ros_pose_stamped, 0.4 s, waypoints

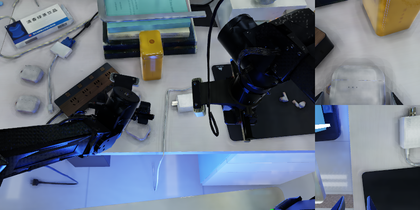R 232 -192 173, -1 7 -100, 100 -10 -1, 24. L 360 27 18, 69 -22 -69, -30 -95 -1, 71. Camera 21 -2 688, 43 -7 -90, -11 -99 3
right_pose: {position: {x: 0.2319, y: -0.1918, z: 0.1735}, orientation: {x: -0.740, y: -0.672, z: -0.023, w: 0.030}}
right_gripper: {position: 0.0235}
left_pose: {position: {x: 0.3598, y: 0.0273, z: 0.0179}, orientation: {x: 0.909, y: -0.143, z: 0.388, w: 0.058}}
left_gripper: {position: 0.0710}

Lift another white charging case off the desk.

right_pose: {position: {x: 0.2320, y: -0.1917, z: 0.1734}, orientation: {x: -0.741, y: -0.671, z: -0.022, w: 0.031}}
right_gripper: {position: 0.0223}
left_pose: {position: {x: 0.3601, y: 0.0252, z: 0.0160}, orientation: {x: 0.907, y: -0.150, z: 0.388, w: 0.061}}
left_gripper: {position: 0.0317}
